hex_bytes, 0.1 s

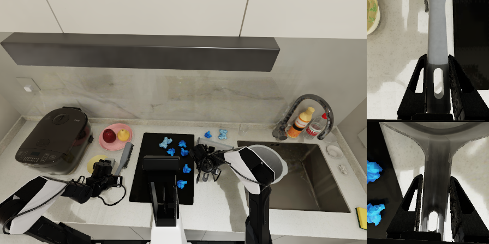R 122 886 418, 14 92 37, 95 -2 -32, 26. L -326 859 362, 6 80 59, 99 0 -10, 21. Camera 989, 0 77 63, 100 0 0

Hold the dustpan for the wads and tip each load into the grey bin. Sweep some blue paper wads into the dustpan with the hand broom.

78D84D7BE84280C76CFFF7FD8367FC7D080283FFFF
